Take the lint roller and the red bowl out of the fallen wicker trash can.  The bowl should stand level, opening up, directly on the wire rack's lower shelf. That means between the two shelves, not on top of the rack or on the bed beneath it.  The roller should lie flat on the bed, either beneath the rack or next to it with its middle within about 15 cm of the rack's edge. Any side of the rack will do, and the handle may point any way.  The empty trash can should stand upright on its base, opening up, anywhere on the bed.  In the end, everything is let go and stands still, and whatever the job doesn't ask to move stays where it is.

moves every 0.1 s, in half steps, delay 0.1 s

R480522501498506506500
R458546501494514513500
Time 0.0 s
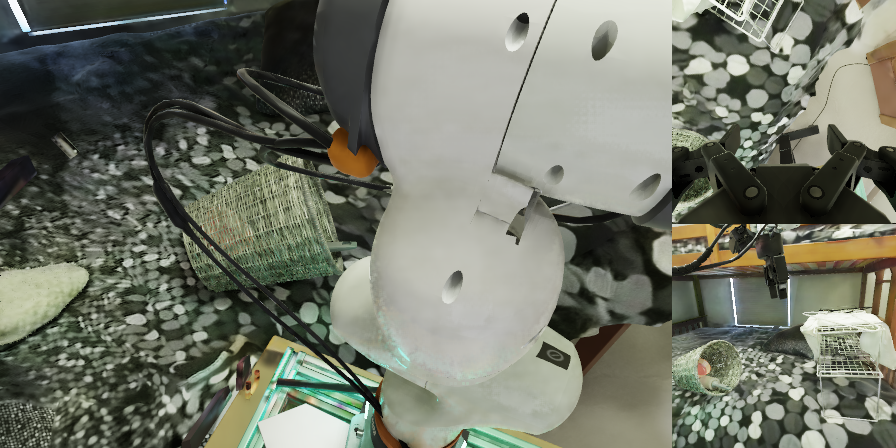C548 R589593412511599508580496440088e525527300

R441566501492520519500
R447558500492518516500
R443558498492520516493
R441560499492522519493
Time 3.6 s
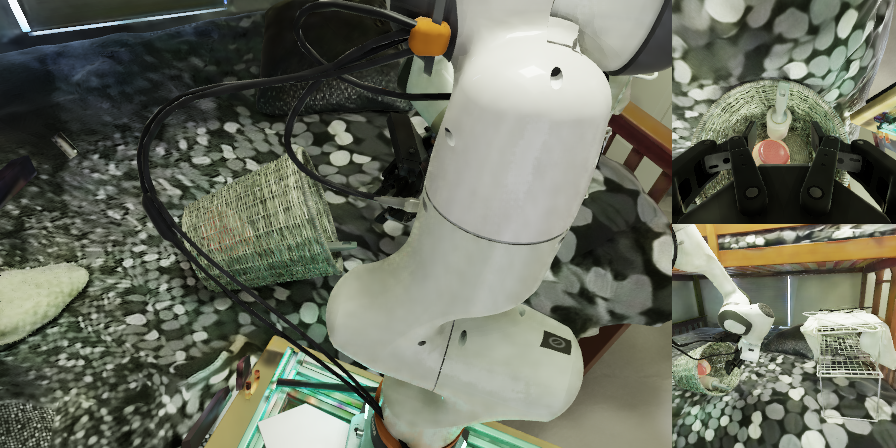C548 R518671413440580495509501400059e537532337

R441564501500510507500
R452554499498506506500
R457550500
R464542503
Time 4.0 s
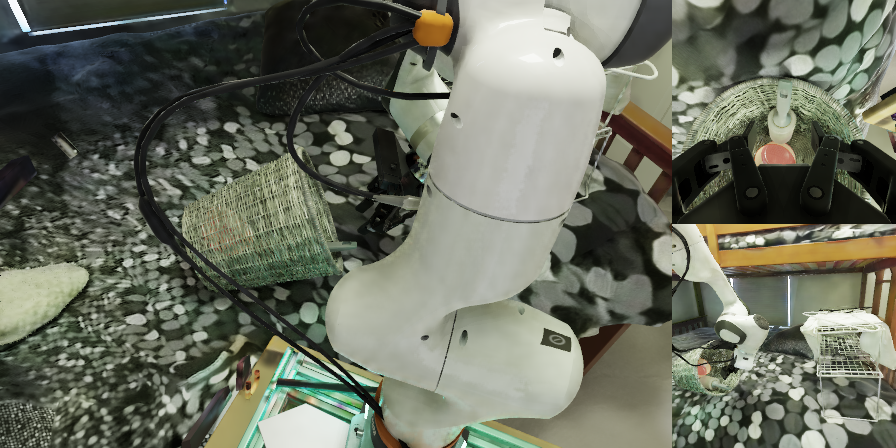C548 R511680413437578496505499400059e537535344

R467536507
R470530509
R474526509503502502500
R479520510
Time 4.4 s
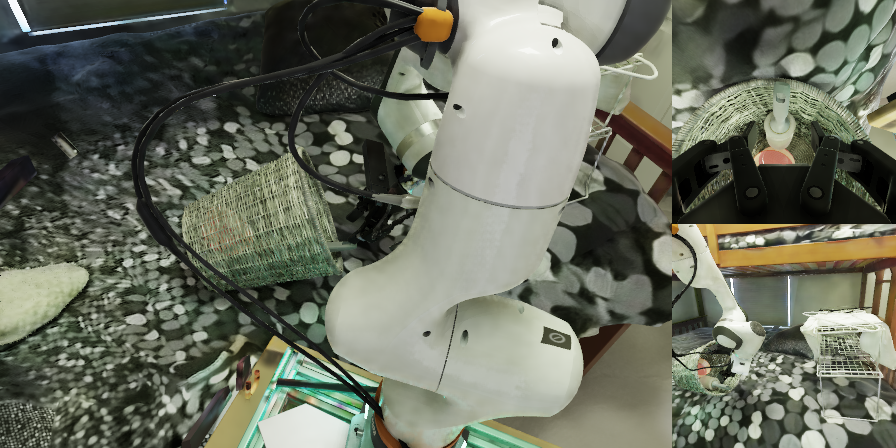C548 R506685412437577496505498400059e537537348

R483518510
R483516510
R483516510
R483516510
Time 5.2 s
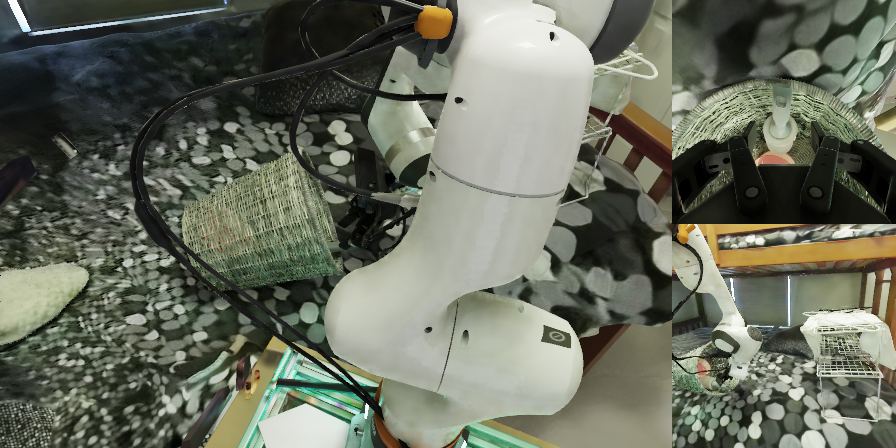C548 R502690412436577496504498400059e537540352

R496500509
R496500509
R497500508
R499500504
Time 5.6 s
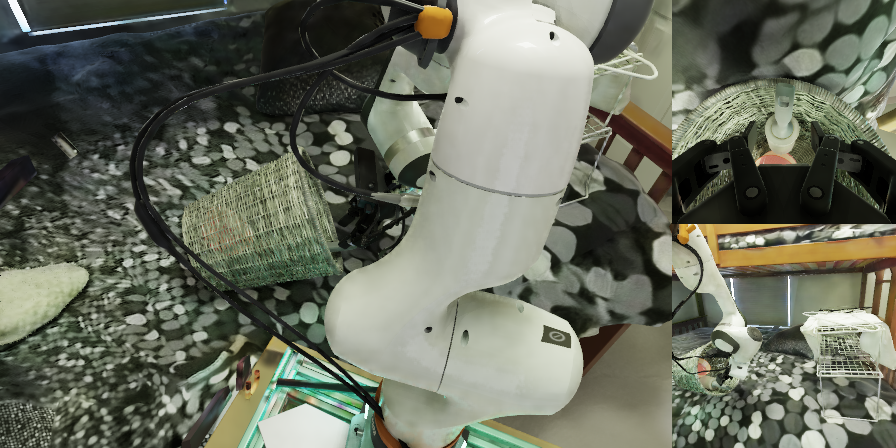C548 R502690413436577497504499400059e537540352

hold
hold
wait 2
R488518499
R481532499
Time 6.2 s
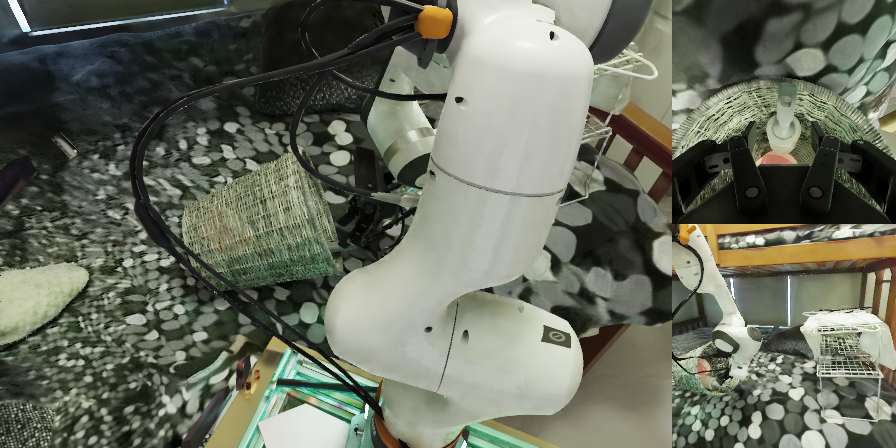C548 R502690413436577498504500400059e537540353

R475540498
R479534498
R483530500
R486526503
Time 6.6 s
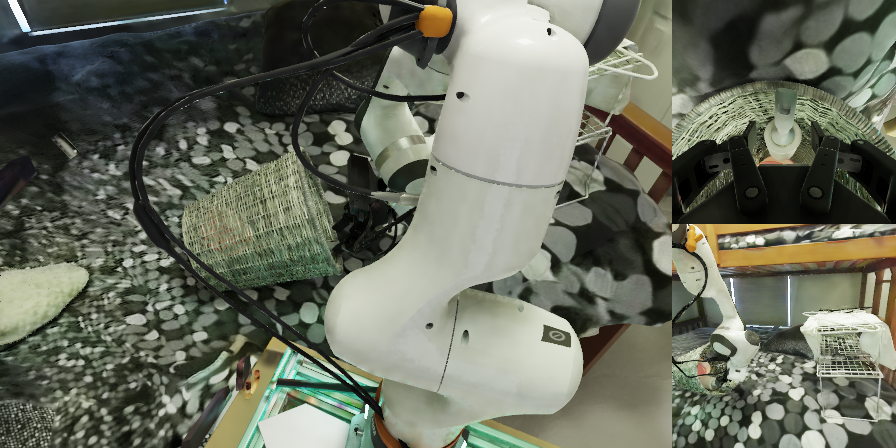C548 R498694413436577497504500400059e537542356

R486522503
R487520501
R487520501
R489518502
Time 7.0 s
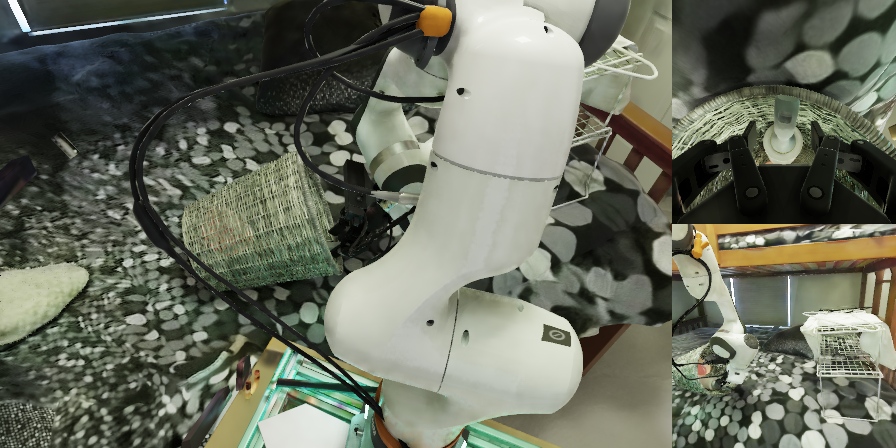C548 R497698413436577497504500400059e538545359

R489518502
R492514502
R494510501
R496504502
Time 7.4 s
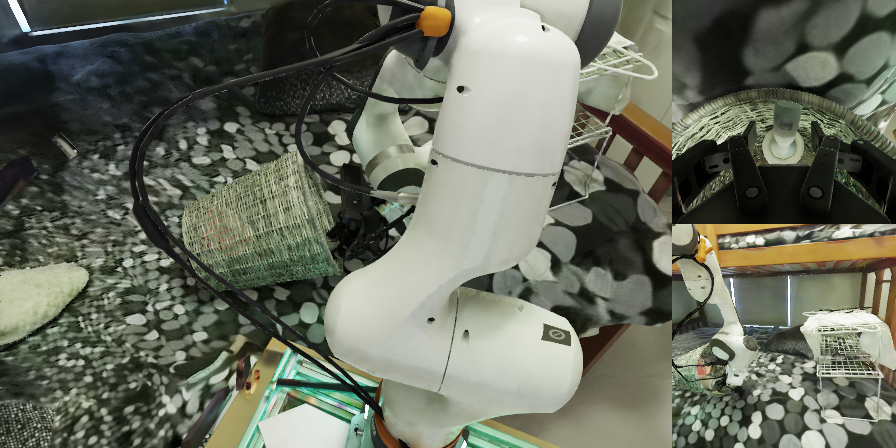C548 R495700413436577497504500400059e538546361

hold
hold
R500500500500502500460
R500500500500502500460
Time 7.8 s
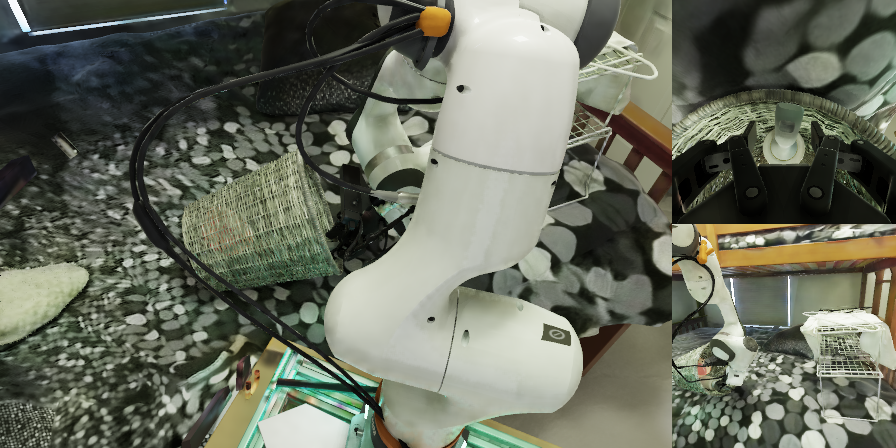C548 R495701413436577498504500400057e538547362

R501500498500502500460
R499500497500500500460
R499500497500500500465
R499500497500500500475
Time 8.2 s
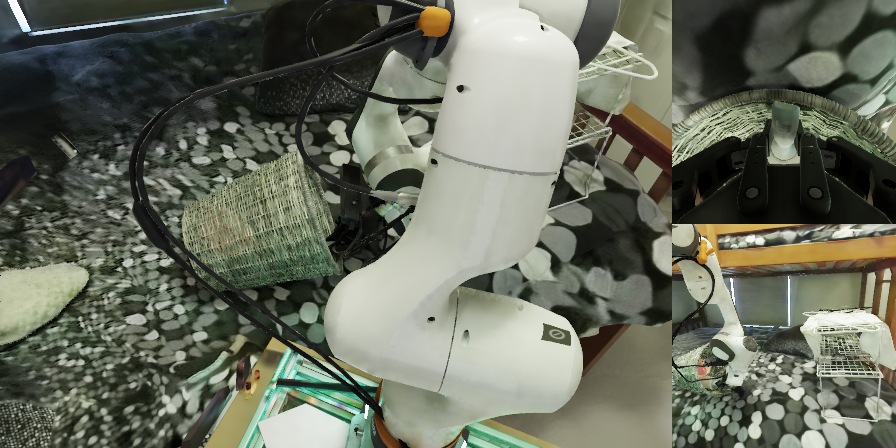C548 R495701413436577498503500400024e538547362

R499500497500500500477
R499500497500500500477
R499500497500500500477
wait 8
R520492499
R539486502
R565476507
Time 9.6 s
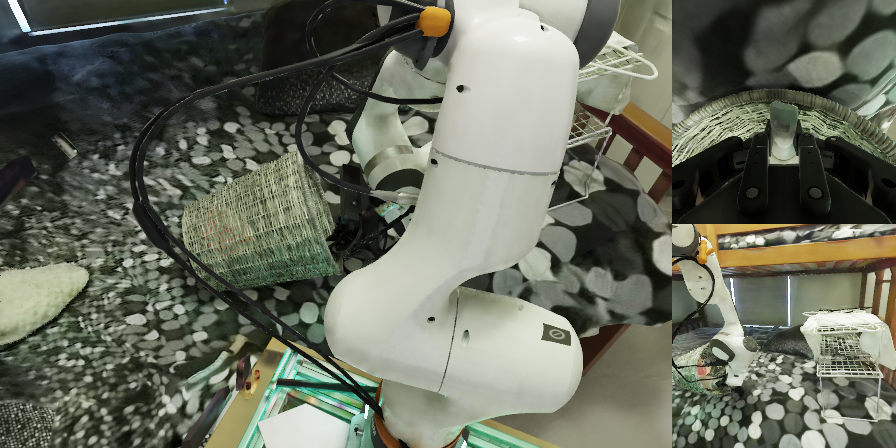C548 R495701413436577498503500400023e538546362

R587468510500502500490
R605462515500506500490
R609456518499508502490
R586458512498508503490
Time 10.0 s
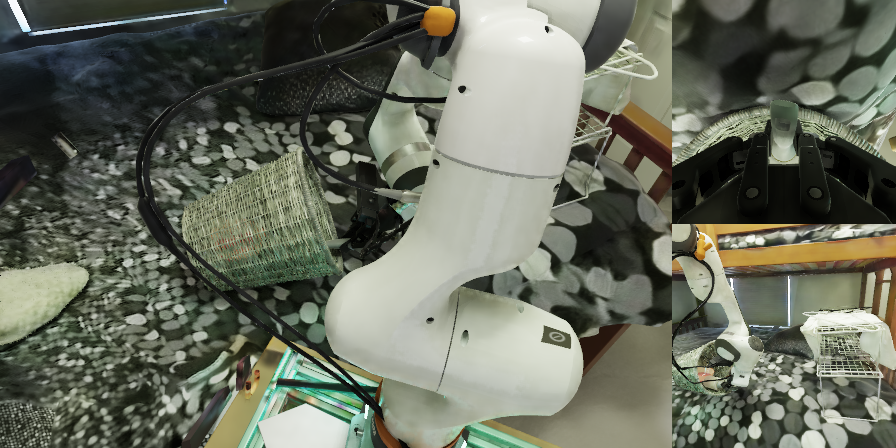C548 R505699415437578500502501400023e540545360

R580456513497508505490
R580454517497510505490
R585452521497512505490
R593452524497516505490
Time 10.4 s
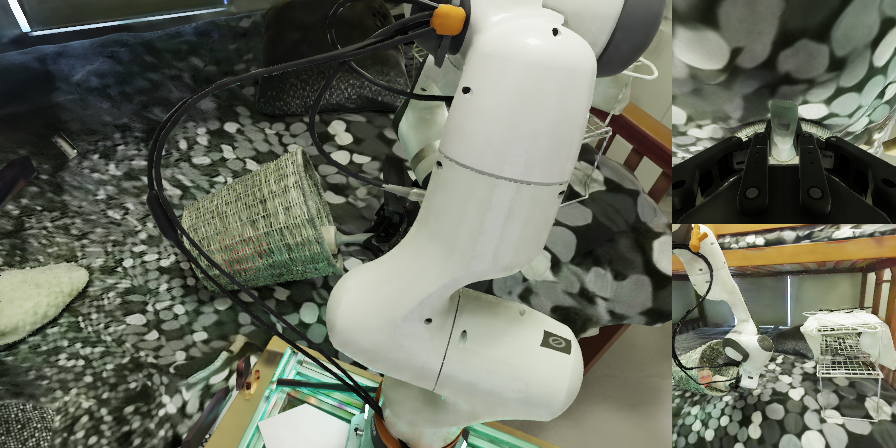C548 R518696417437578503497502400023e544544357

R596452526497518508490
R594454525497518508490
R595458528497522508490
R596460529497528508490
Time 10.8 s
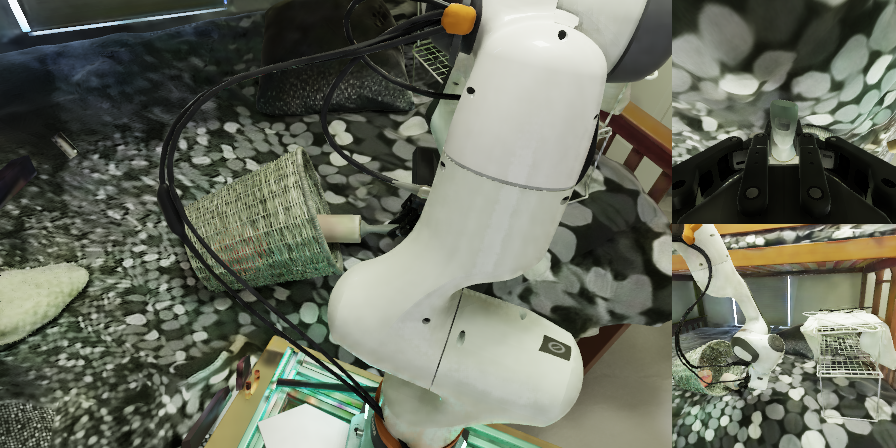C548 R531693420437577510489504401023e547543355

R578464524496524507490
R575468529497532508490
R573470535499540509490
R576474541501548510490
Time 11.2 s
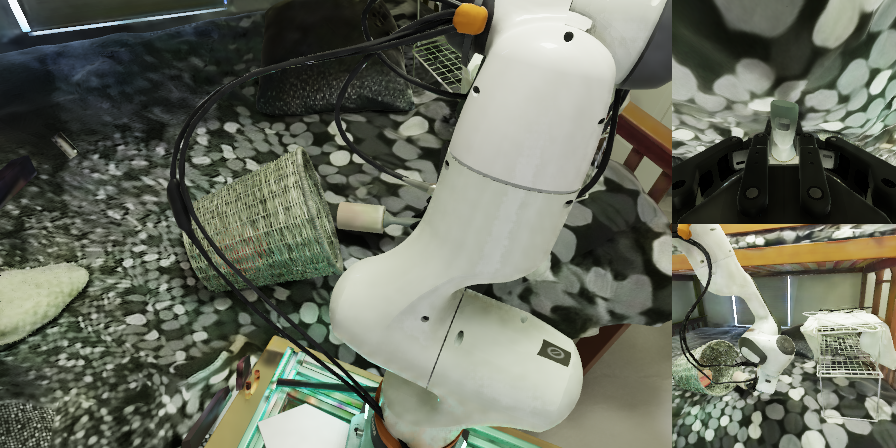C548 R543691424438576518476504403023e551543353

R579478544502554511490
R582482546502556511490
R582486546502558508490
R584490547502558508490
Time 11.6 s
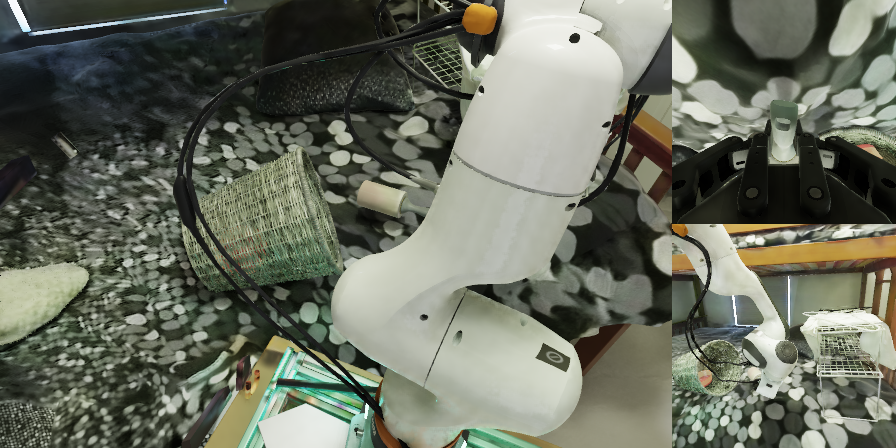C548 R553689429442574535452504412023e553543352

R582492546502558508490
R581494547502556508490
R585496550503556509490
R586496551503556509490
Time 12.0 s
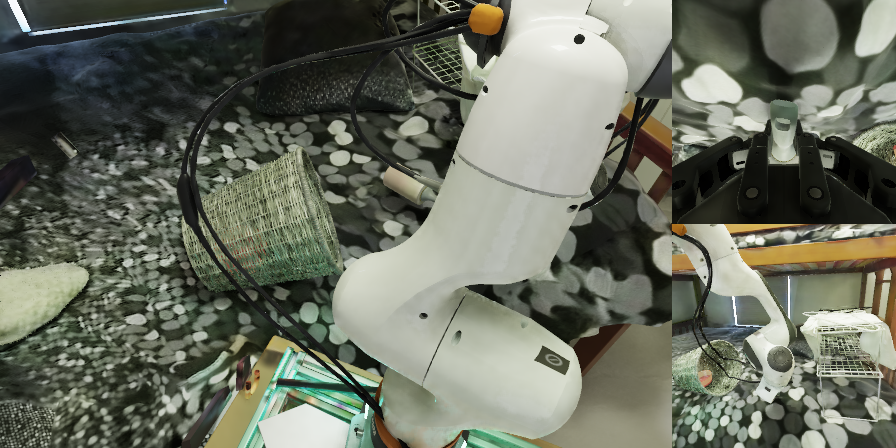C548 R564689434453572552429504430023e555543352

R588496552505556511490
R588496552505556511490
R587496554506556509490
R585496552506554509490
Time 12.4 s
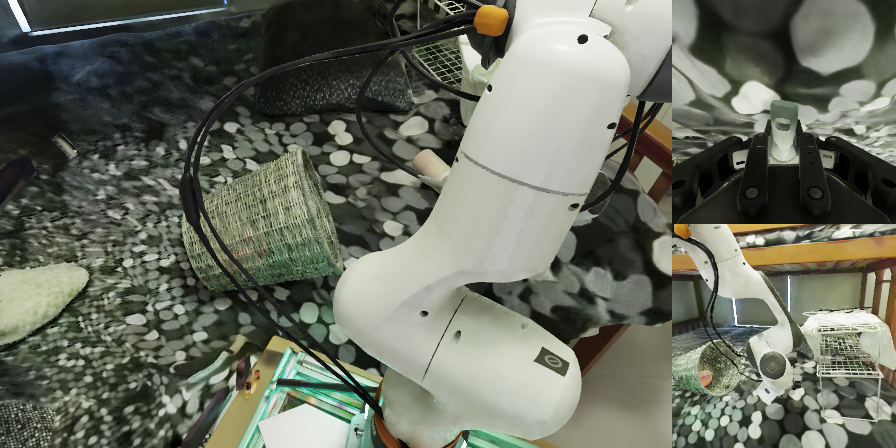C548 R575689439468570564412502453023e556545353

R579496551506550506490
R568496543507538504490
R550508536506526502490
R539516528504516501490
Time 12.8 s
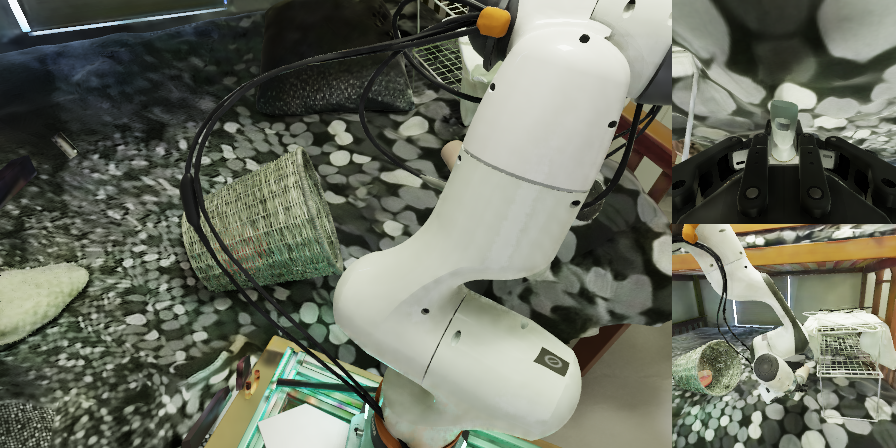C548 R584689444482568571403500475023e558547355

R531522526504510501490
R529522525504508501490
R528518523504506501490
R528514523506506499490
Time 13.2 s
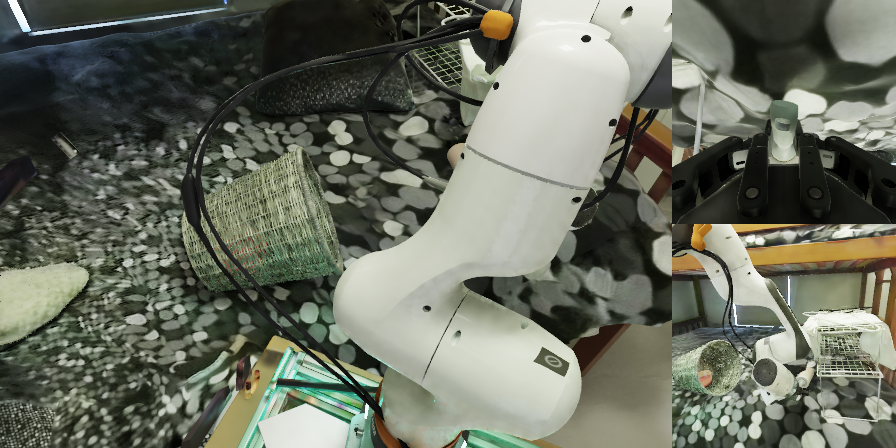C548 R585693445485568572402499481023e559549357

R529510522506506499490
R529510522506506499490
R529506522506504499490
R527500521
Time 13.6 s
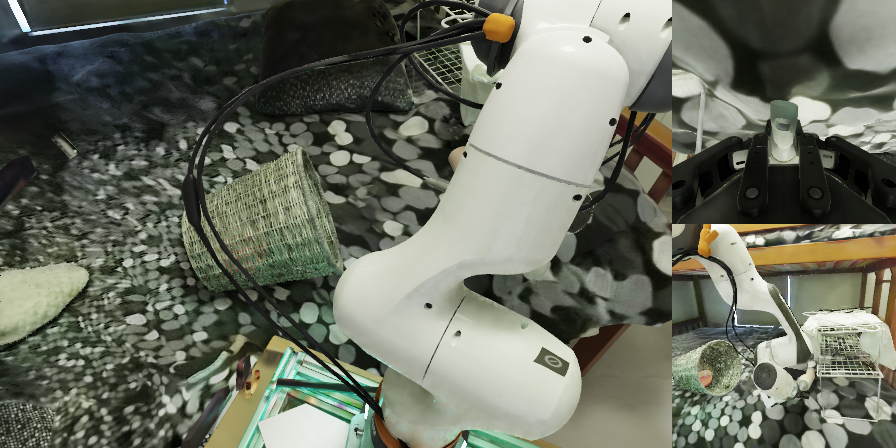C548 R586696445487568572401499483023e560551359

R525496520
R525492520
R525490517
R525490517
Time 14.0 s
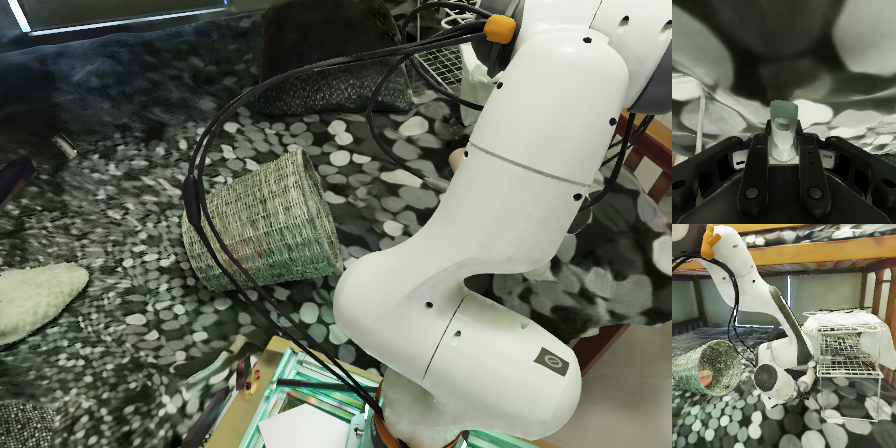C548 R586697446487568572401499483023e561552360

R522492515
R515494510
R506498506
hold
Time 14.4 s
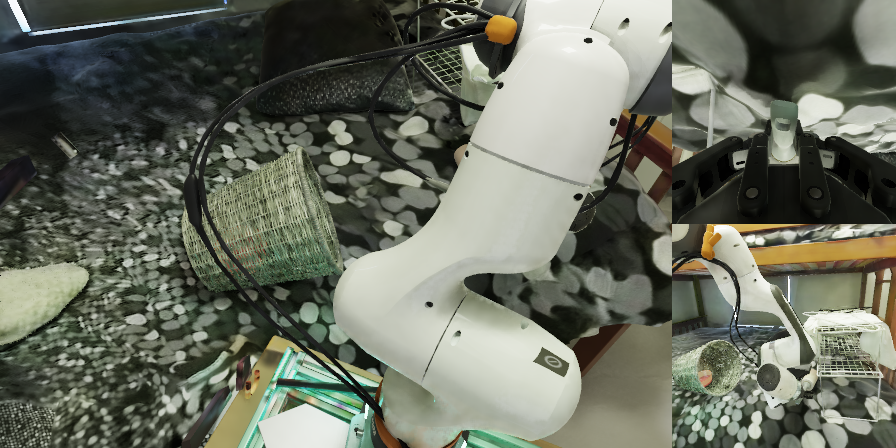C548 R589696448488567573401500484023e561553360

hold
hold
hold
hold
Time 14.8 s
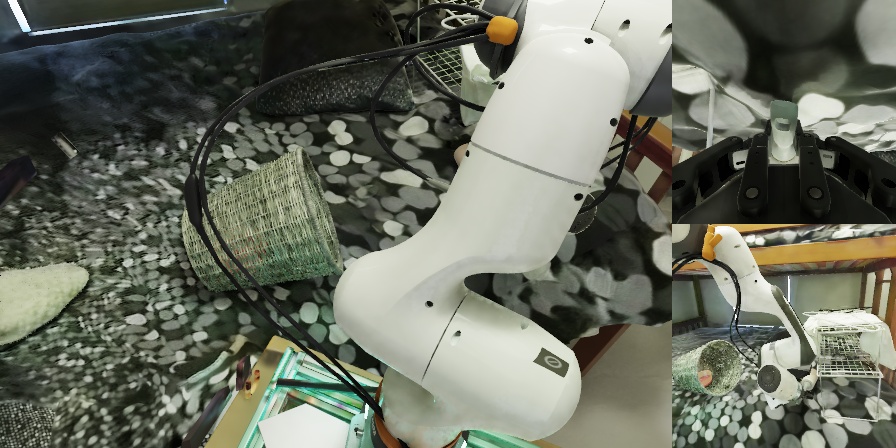C548 R589696448488566574401500484023e562553360

hold
R501498498500500500530
R501498498500500500530
R499498497500500500530
R499498497498500499521
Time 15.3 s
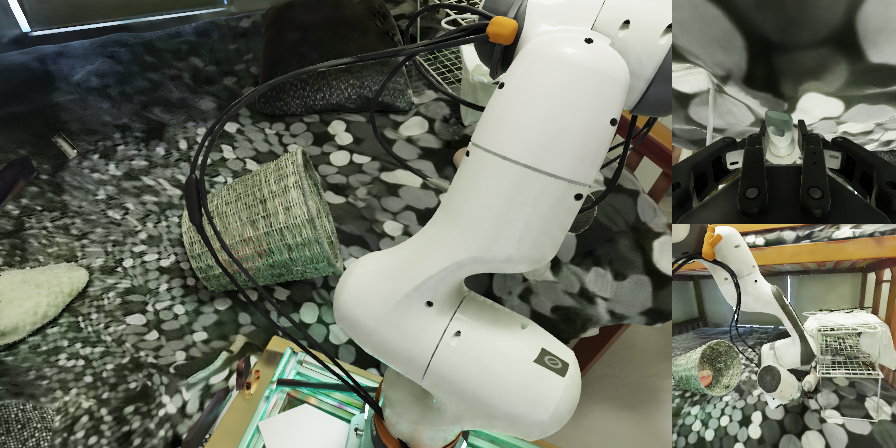C548 R589696448488566574401500484037e562553360

R499498497498500499511
hold
hold
hold
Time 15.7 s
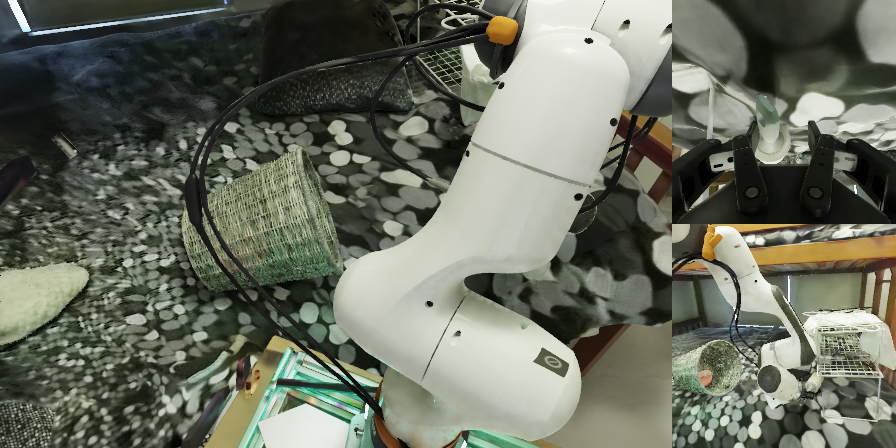C548 R589696448488566574401500484053e562553360

hold
hold
hold
hold
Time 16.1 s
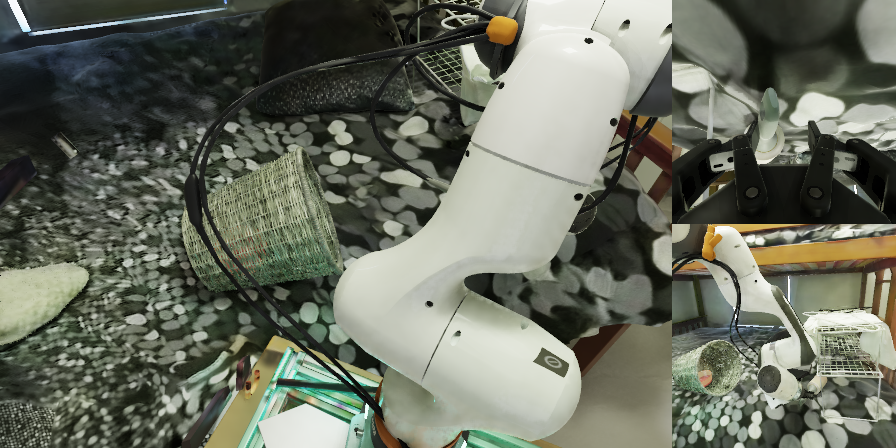C548 R589696448488566574401500484053e562553360

hold
hold
R497500498
R496502499
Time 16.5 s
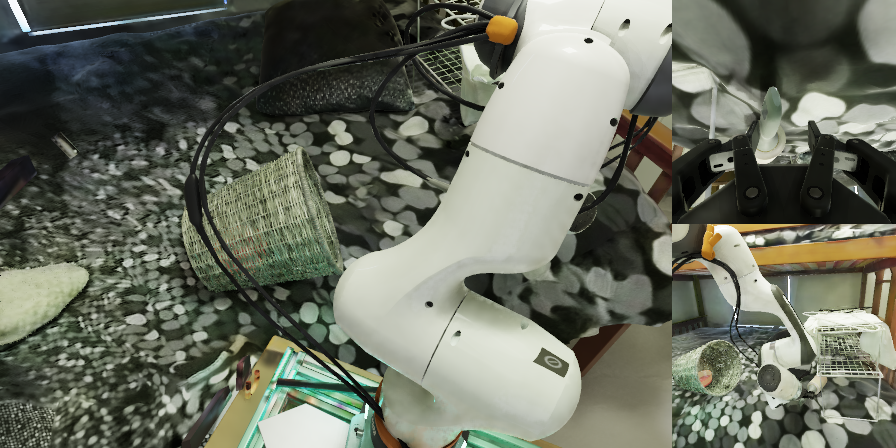C548 R590696448488567574401500484053e562553360

R496502499
R497502498
hold
hold
R496458488
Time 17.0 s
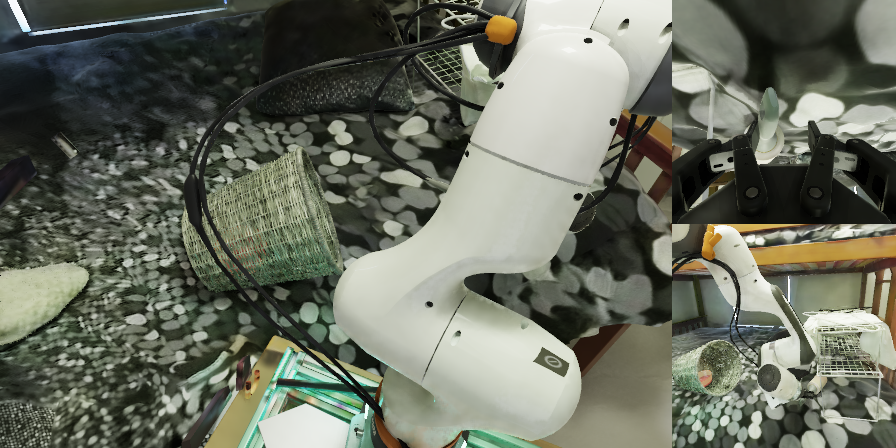C548 R589696448488567574401500484053e561552359

R494414477
R475390469502494501500
R454380464504488505500
R426406463506482506500
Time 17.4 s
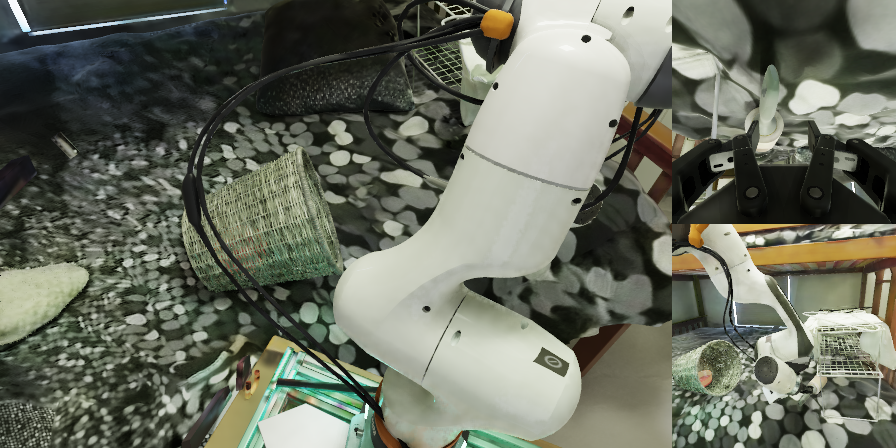C548 R589688446488566574402502483053e558547355

R408436462506478509500
R404462467507476512500
R401480472508474513500
R400488476510472514500
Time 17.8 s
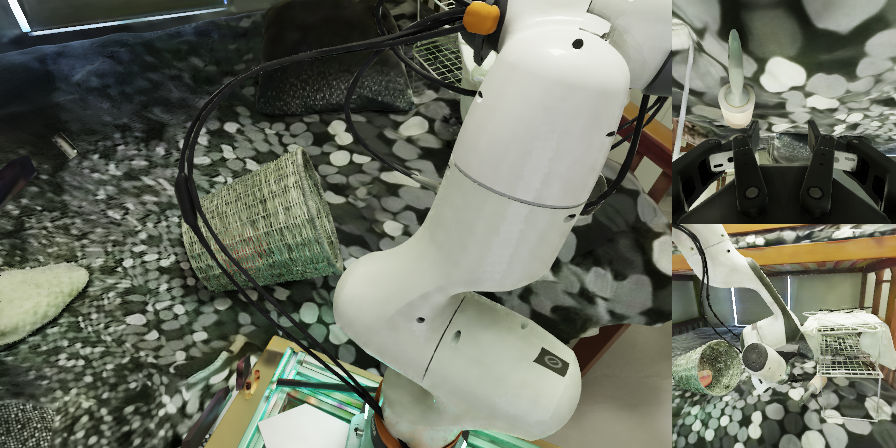C548 R577678441480564574404501473053e552539347

R396490479511470512500
R425492486509476508500
R424492488509476508500
R419490489510472507500
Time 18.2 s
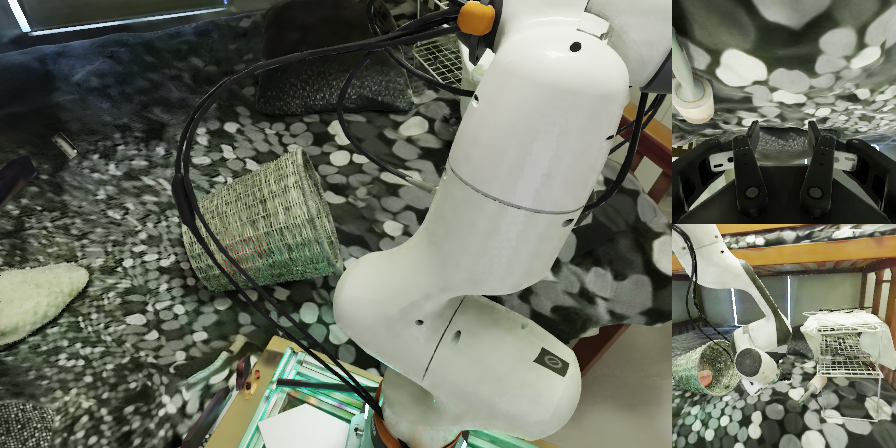C548 R564678438468560573408498462053e550538345

R411490489512470508500
R404492486512466508500
R399494485513464509500
R410494487512466508500
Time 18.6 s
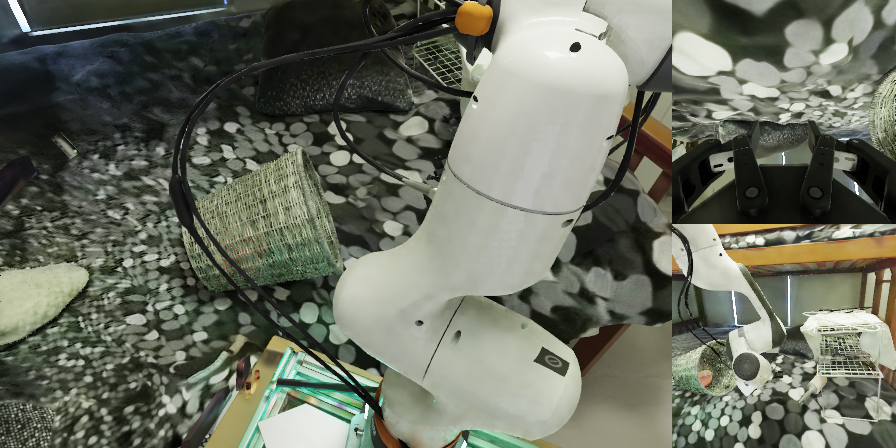C548 R552678436457556571414497449053e550538345

R409498489513464509494
R406502490514460512494
R422506494512466511500
R420514494512464511500
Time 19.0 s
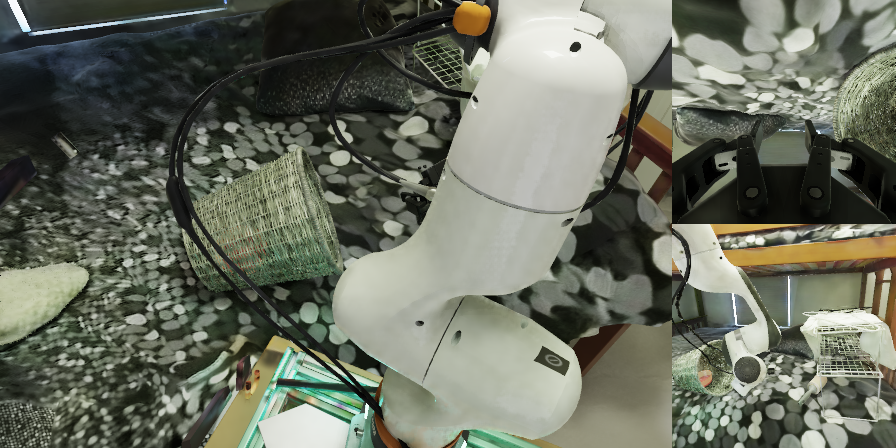C548 R538677434443550565424498435047e549538346

R414520495514458512500
R434518501511466509500
R429520505511464512493
R423522506513460513493
